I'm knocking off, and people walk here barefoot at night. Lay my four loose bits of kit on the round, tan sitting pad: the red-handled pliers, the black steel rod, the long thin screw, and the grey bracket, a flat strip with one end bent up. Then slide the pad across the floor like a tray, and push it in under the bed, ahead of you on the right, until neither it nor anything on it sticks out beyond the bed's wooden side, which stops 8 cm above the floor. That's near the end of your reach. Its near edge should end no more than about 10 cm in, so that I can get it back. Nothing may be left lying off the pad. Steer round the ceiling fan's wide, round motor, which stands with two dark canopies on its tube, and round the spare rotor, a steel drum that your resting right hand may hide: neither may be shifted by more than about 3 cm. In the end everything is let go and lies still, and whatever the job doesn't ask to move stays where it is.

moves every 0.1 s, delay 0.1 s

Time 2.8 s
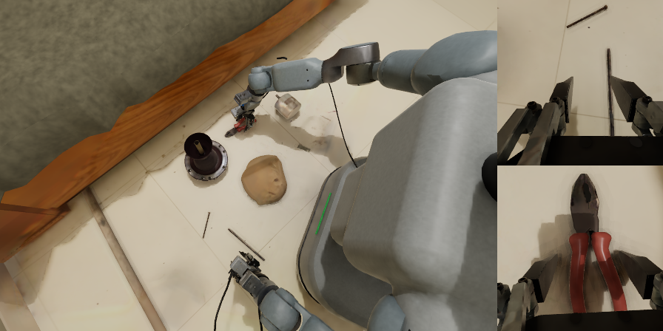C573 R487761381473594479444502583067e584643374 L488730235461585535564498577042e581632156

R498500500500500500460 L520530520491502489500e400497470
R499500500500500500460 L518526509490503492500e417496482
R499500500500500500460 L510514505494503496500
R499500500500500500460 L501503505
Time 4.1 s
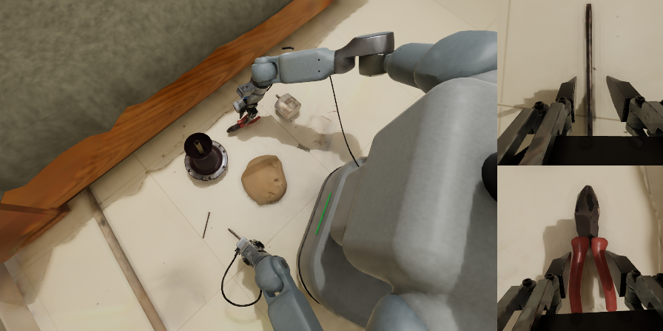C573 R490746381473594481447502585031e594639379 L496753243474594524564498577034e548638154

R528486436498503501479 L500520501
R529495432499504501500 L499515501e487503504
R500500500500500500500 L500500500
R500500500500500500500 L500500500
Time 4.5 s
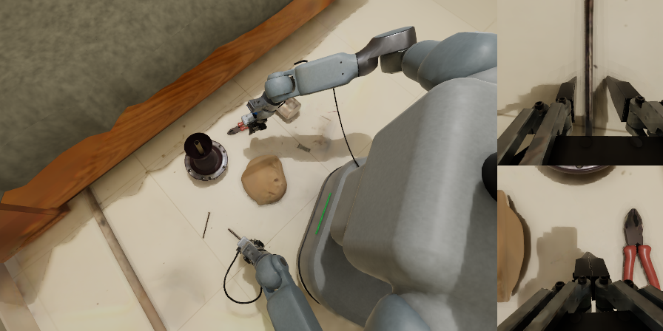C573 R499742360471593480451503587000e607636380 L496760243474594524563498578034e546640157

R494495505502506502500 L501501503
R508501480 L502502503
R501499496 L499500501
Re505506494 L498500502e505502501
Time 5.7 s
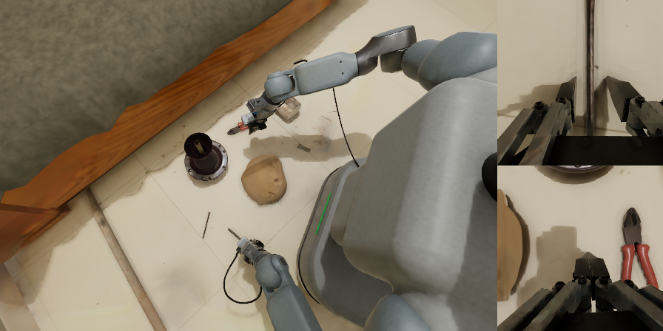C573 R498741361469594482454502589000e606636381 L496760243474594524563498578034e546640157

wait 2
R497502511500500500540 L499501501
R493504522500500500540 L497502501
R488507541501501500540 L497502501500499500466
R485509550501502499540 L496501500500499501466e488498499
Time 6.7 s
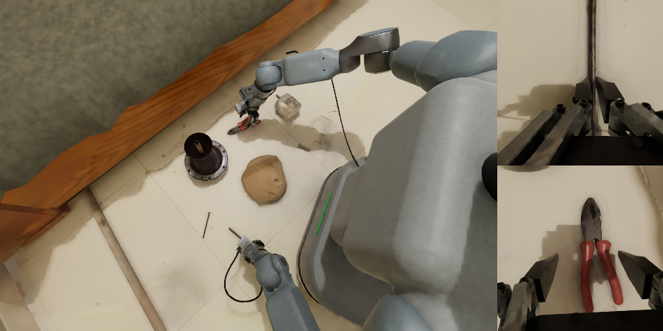C573 R490753381470594482455503589071e594639379 L496761243474594524563497578009e542640156

R497529501 L497500500
R499520502 Le487496499
R499509505501501500460 Le485496498
R500503504500501500460
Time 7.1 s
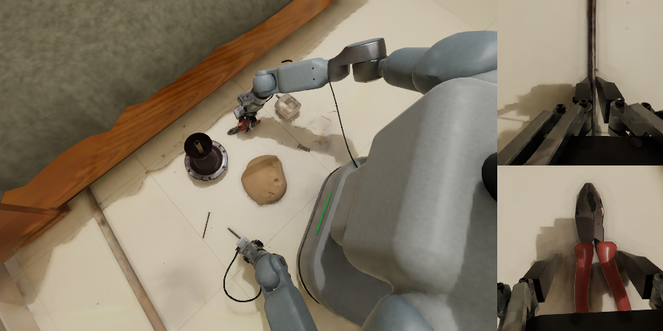C573 R489762380471594482455503589066e588642376 L496761244474593524562497578009e541639156

R500501502500500500460
R500501501500500500460
R500501501500500500460
R501501501500500500460
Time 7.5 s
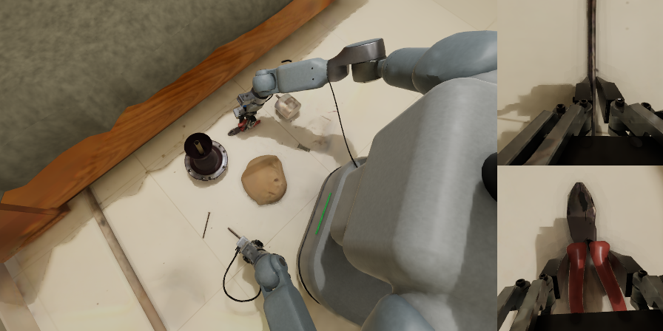C573 R489762381470594482455503589049e588642376 L496761244474593524563497578009e540639156

hold
hold
hold
hold
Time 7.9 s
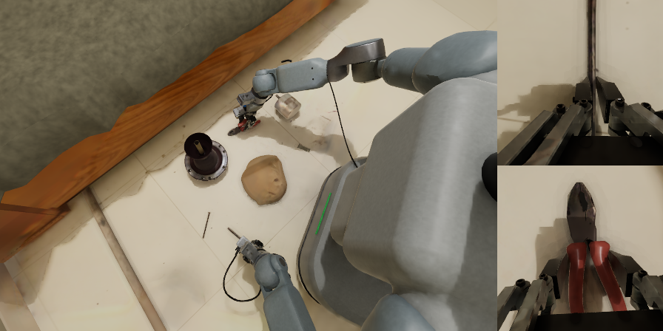C573 R489762381470594482455503589049e588642376 L496761244474593524563497578009e539639156

R503489501
R504478502
R505461499
R503449494
R509455474500501502490
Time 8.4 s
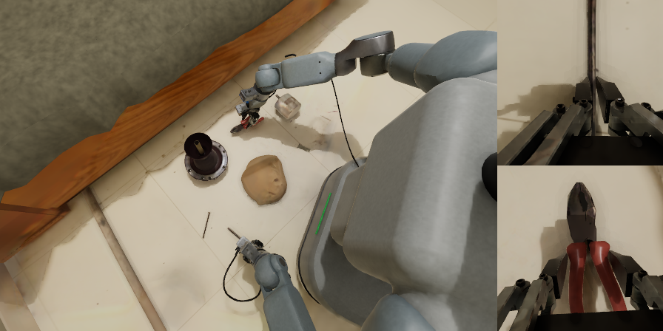C573 R493753381472594483456503590049e595639380 L496761243474593524563497578009e539639156

R515464455
R521481436499501502490
R521491432499502502490
R524497432500501500490
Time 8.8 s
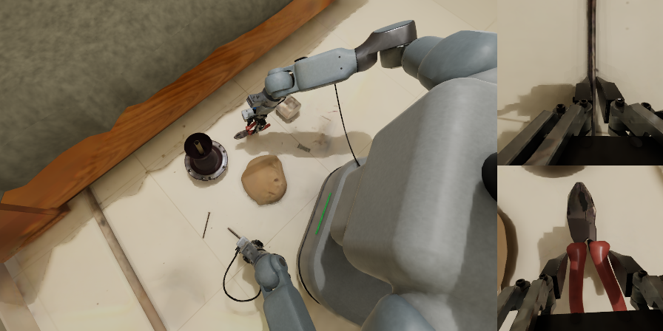C573 R501742361469594484462503592049e606632384 L496761243474593524563497578009e539639156

R525498432501500500490e491484513
R523496432501500501490
R524496431500501501490
R522497432499502500490
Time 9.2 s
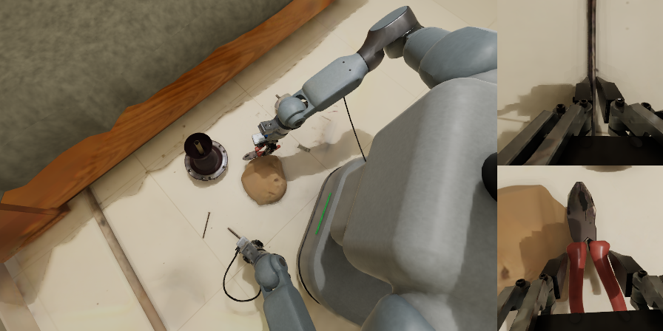C573 R510743339469594488465500594049e604629387 L496761243474593524563497578009e539639156

R522497432498502500490e496518487
R515497450
R510496464
R503497484
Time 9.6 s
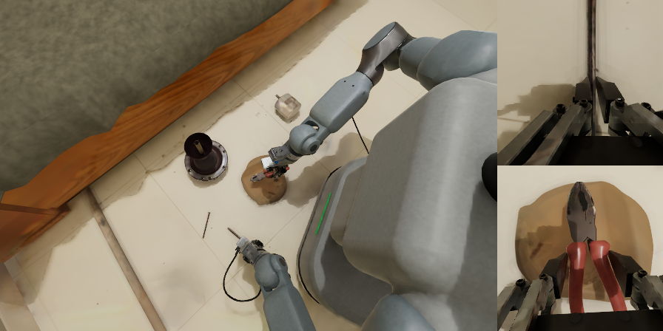C573 R518743317469594488467502594049e603635382 L496761243474593524563497578009e539639156

R499497493e495499502
R497497499e494497504
R495496501
R496496501
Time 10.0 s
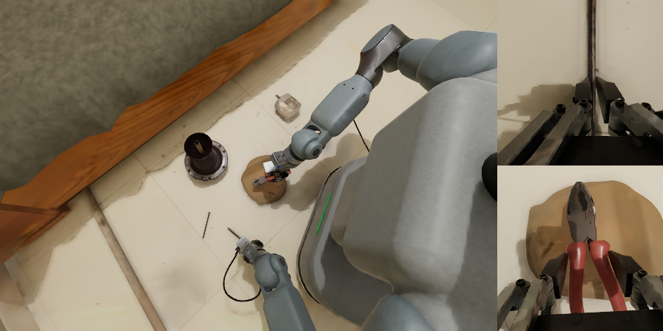C573 R519743314469594487467502594049e602636382 L496761243474593524563497578009e539639156

R497496501
R498498500
R498499500
R498499500
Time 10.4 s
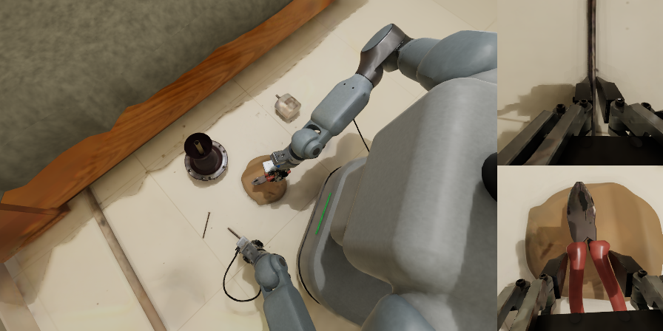C573 R519743314469594487467502594049e602636382 L496761243474593524563497578009e539639156

hold
hold
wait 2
R498509500
R497519500
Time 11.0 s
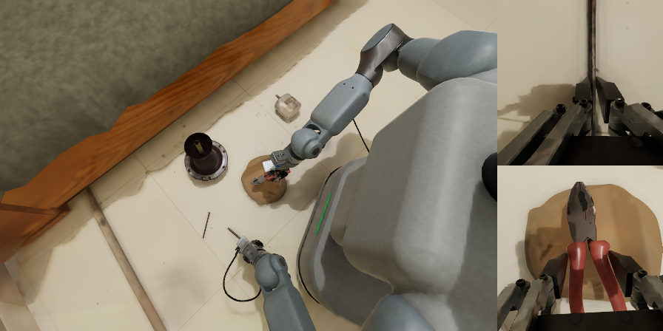C573 R518743314468594487467502594049e602636382 L496761243474593524563497578009e539639156

R497527500
R497530500500499499490e478503499
R497525501e476500501 L501490498e491492494
R497518503 L503480497e489486489
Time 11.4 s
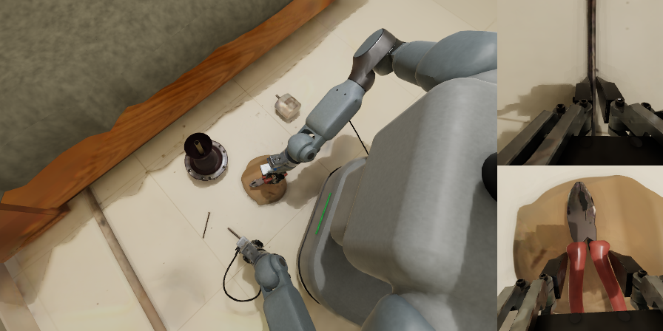C573 R516753314469594487466502594049e597638380 L496760242474594523562497578009e538637155

R499510501500499500514 L504463502500502501492
R501504499500500500514 L507453507501504500492
R501501500500500500512e488494505 L511457521502514500492
Re485492506 L511464533501522500492
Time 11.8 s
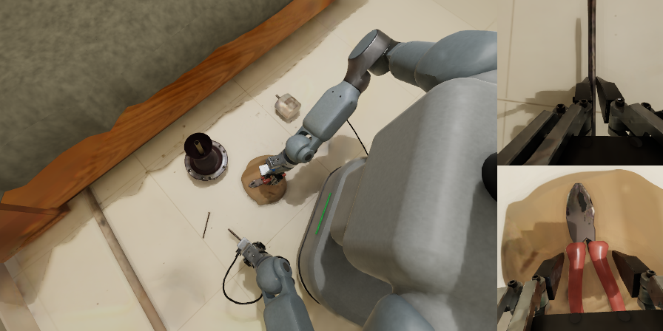C573 R516756314468594487467502594059e594638381 L497747243475594524567498575009e533631151

R502491502 L509479546501528500492e465500511
R505481502 L505491553502532501492e457506521
R512469506500503500488 L504498551501533501492
R518462511500506500488e512474520 L504500550500533500492
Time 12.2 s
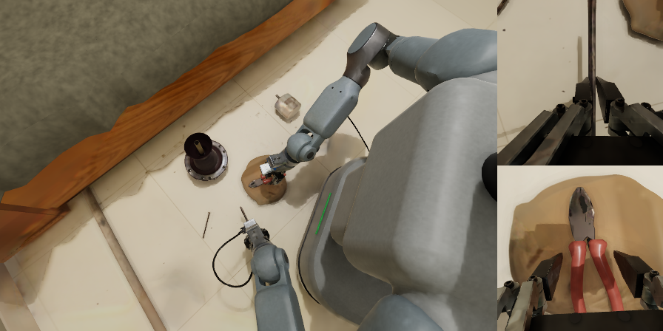C573 R517750315468594487467502594060e594634384 L502740260488594533591498541009e520629156

R533475523499513499492e524472519 L503499550500533501492e426490547
R543490533499520500500 L501499548500534502492
R554503540500523498500 L502499548500534501492
R556506538499524498500 L502500548499532501492e451491561
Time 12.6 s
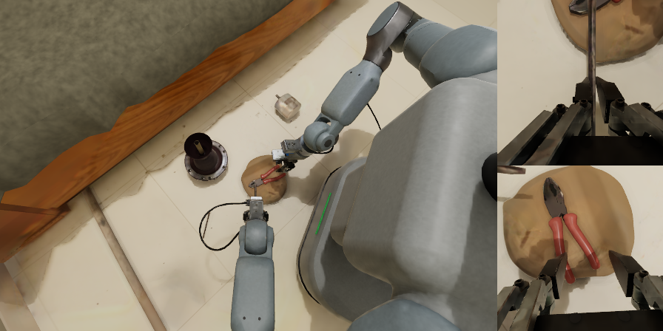C573 R529742327465593494489502599050e605624390 L506740280505593536600497493009e496628174

R554507540500524499500 L500500548500532502492e453486567
R555508541500524498500 L499500548500533502492
R553507539500523498500 L499501546499533502492
R549507538500522498500e524480501 L499501548500533502492
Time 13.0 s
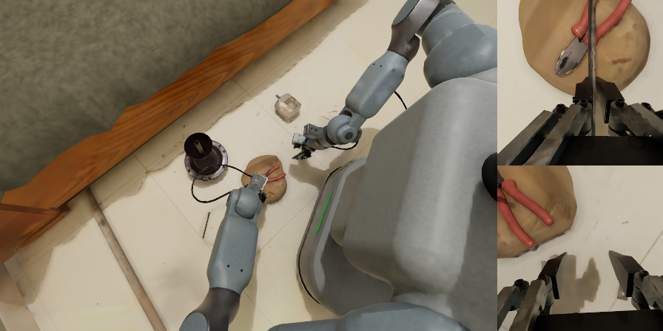C573 R549744343465593506523503597050e618614392 L509740299521593529585497448009e480624201

R538506528500516498500e518486500 L498501545500530502492
R528505520500511499500 L497502542500528502492
R514503509500506499500 L497501532500521502492
R509502504500502498500 L495501522499514502492
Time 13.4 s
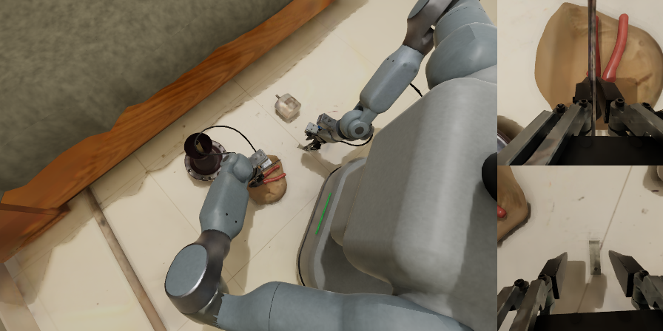C573 R562745353468594513542502591050e624609392 L511739319531593518553499415009e475619229

R504501502 L496502508499507501492
R504501501 L497500503e503504502
R504501501 Le502505497
R504501501 L502500501
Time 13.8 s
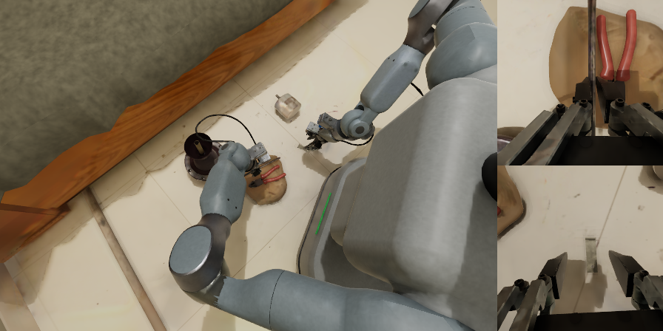C573 R563745353468594513542502591050e624608392 L508739321531594516547499412009e476619235

R503501501 L504501500
L504501500
L504501500
L502500500
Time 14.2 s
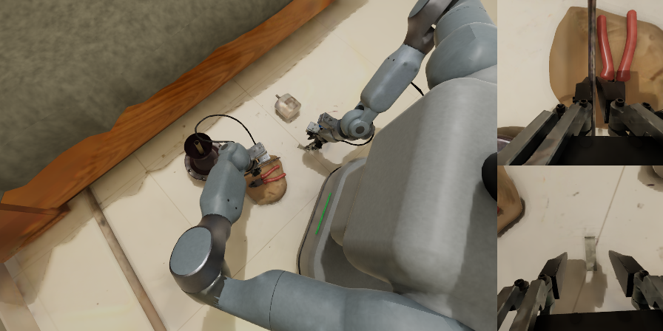C573 R563745353468594513543502590050e624608392 L509740321531594515548499412009e476619235

hold
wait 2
R496511503500500500494 L502509501
R492522506500499500494 L504519502500499500492
R489532508 L506525503
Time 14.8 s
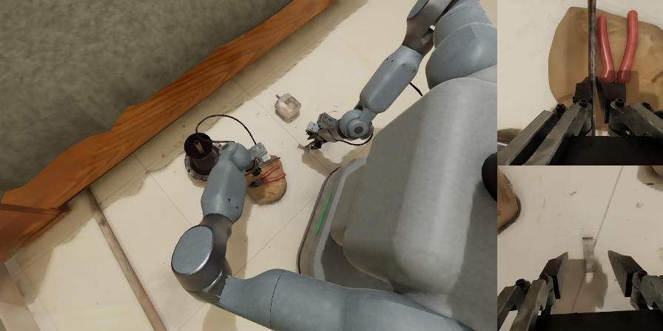C573 R563748355469594513543502590047e623610392 L510742322531594516548499412009e477621236

R488535510 L505528502499498500492
R492528508501499500500 L503523501e514521502
R495520505 L502517500e512518498
R498510501500499500460 L502508501501499499514
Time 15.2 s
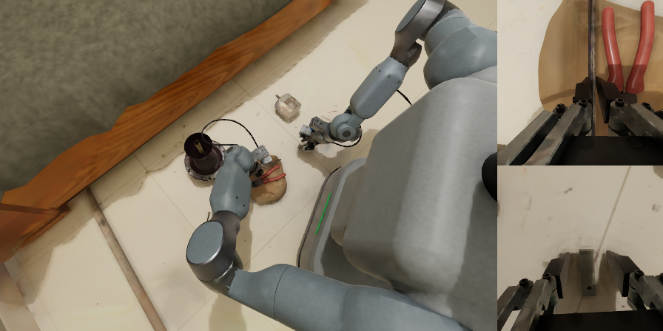C573 R559760358468594513542502591045e621618389 L512751322531594515549498413009e482627238

R498503499500500500460 L500503501501500499514
R499501499500500500468 L499500501500500500511
R499500498500500500483
R499500498500500500483 L498490499
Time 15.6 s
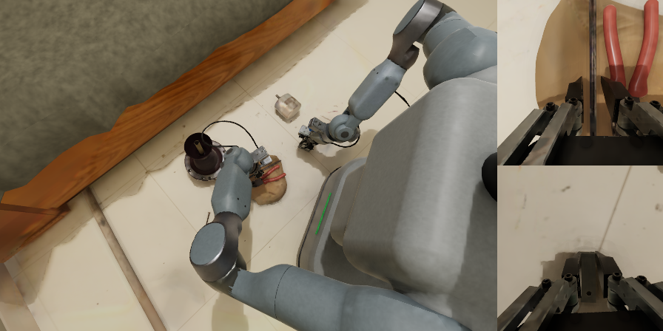C573 R559761358469594513542502591017e620619389 L512753323531594516549498413021e482629237

R499500498500500500483 L497480498
L487466493501498500520
L480459488501496500520e484484466
L467472474501490501514e488490452
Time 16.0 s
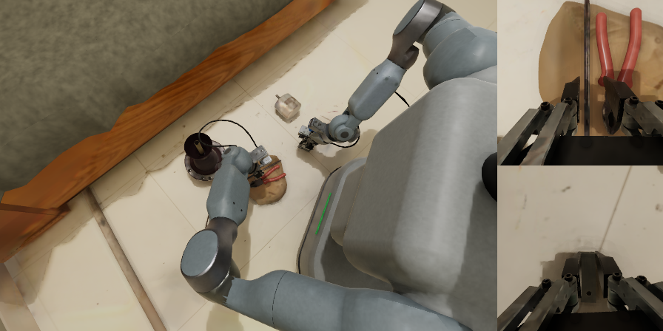C573 R559761358469594513542501591017e620619389 L510744319531594516551497414033e480626231

L461486465501485500500
L456498455500482500500
L457502455500482500500
L460504454500483500500
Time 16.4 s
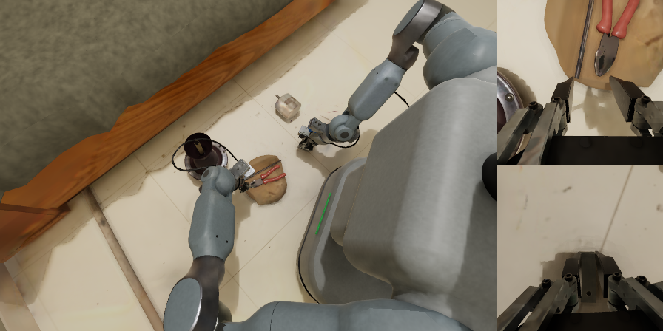C573 R559761358468594513542501591017e620620389 L490740302526594523571498429041e477622208

L458504454500482500500e511499452
L458504454500482500500e514500455
L457505454500482500500
L456505453500482500500
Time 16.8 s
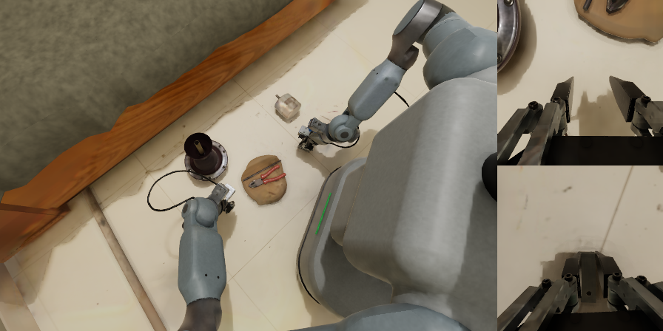C573 R559761358468594513542502591017e620620389 L473741283519594529586498449041e481620190

L455505452500482500500
L457505454500482500500
L459505456500483500500
L470504468500488500500e511502485
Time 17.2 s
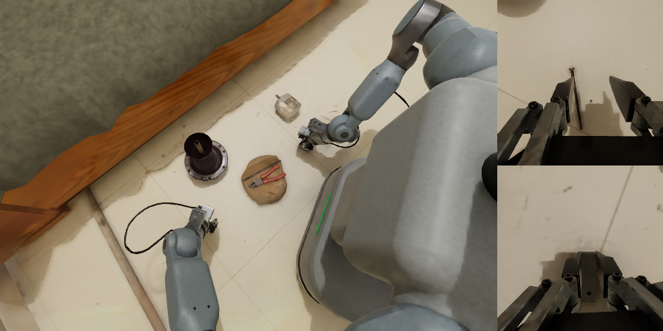C573 R559761358468594513542502591017e620620389 L458743267512594533595498470041e484618180

L478503477500492500500e509504490
L491502491500496500500
L497501495
hold
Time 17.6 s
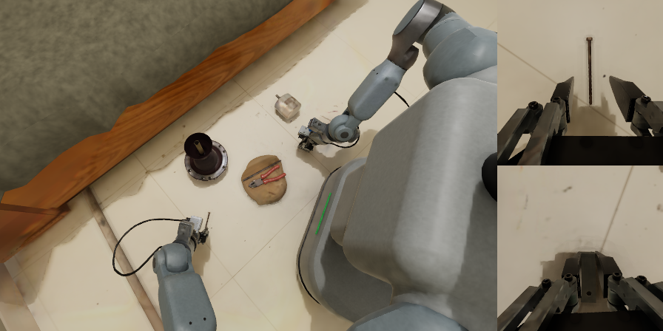C573 R559761358468594513542502591017e620620389 L450744260509594534598498479041e487619176

hold
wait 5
R502490500 L501512501500499500490
R503480499 L502525503500499500490
R503465497500499501490 L505536504500499499492
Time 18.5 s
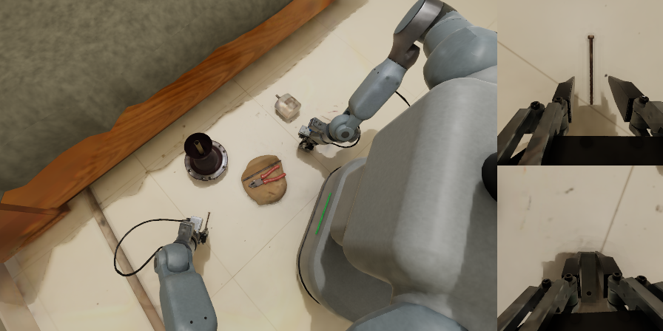C573 R559759357468594513542501591017e621618389 L450746260508594534598499480036e487621178

R502456493500497501490 L504540502
R485457485500491502490 L503532499
R469463478500486503490 L501523498
R450476475500482505490 L499511499500499500469
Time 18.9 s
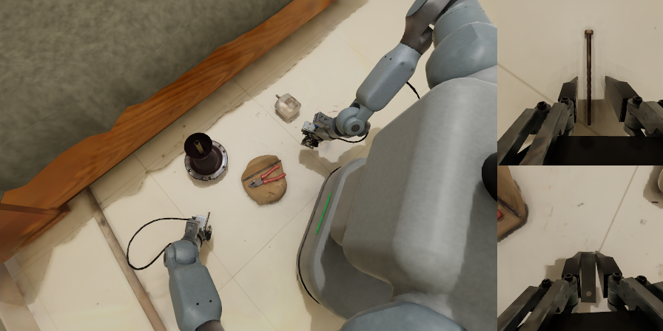C573 R554742352465593510530501595017e622610392 L452760262509593534598498481031e488628185

R442488475500480506490 L500505499500500500469
R437493474500479506490e486523495 L501503498499500500480
R438495477501478506490e484524494
R440495479500480506490 L501501499
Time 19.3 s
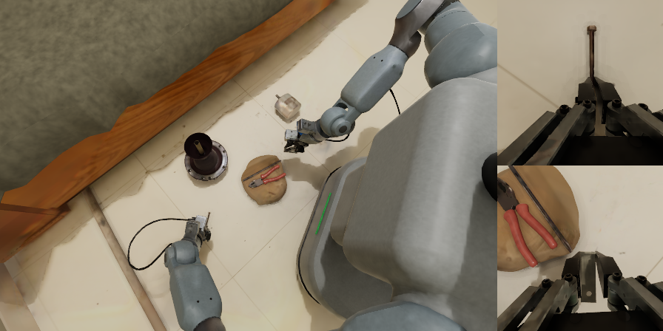C573 R530738341457590497498502600017e616615392 L452761262508593535598498481005e488629186

R445496481499481505490 L501501499
R457497488500486504490 L501501499
R471498493500491503490 L501502499
R488500496500496501490 L501502499
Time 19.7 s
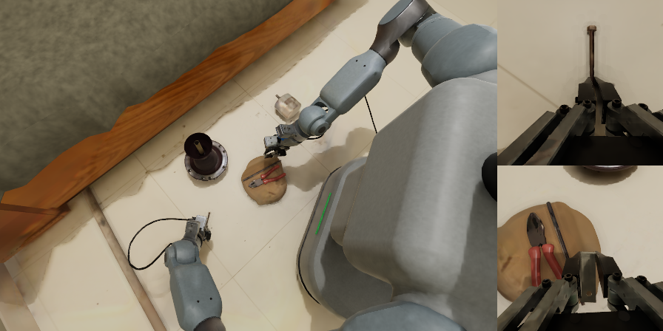C573 R514736334454588487478502597017e609621391 L452761262508593535598498481005e488629186

R497501501 L501501499
R501501501
R500501501
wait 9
R499510500
R497520499500501500490
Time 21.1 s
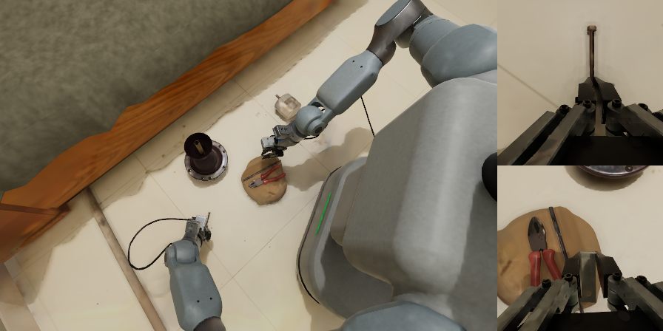C573 R511738334453587487476502597017e607623390 L452761262508593535598498481005e488629186

R496526500500502500490
R496529500500502499490
R497524501 L500491497
R497517501 L500480495
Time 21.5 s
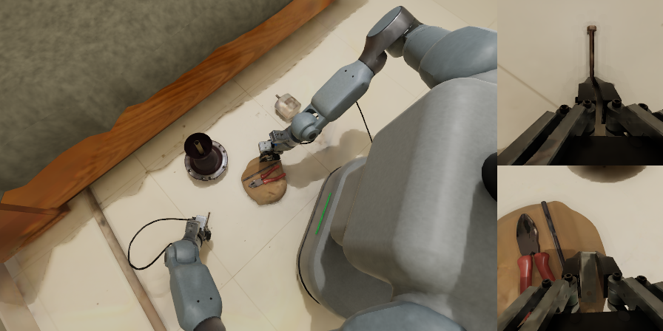C573 R509747333454588487478502597017e604628388 L452761261509594534598498481005e488628185

R499509501500501500514 L499462498501501501496
R501504502501501500514 L499449504502503501496
R502502503501500500512 L512452523502509500496
R502502503 L523460538502514501496
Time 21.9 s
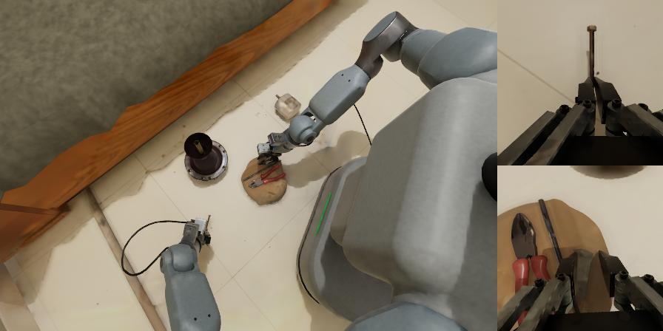C573 R508750332453587487478503598028e603630386 L454748259510594532598497479005e487622178

R504490503 L535475551502518500496
R507478504 L539488555502520500496e492512526
R514464506500493498500 L541493558502521500496e493516533
R520456508501486497500 L542494556501519500496
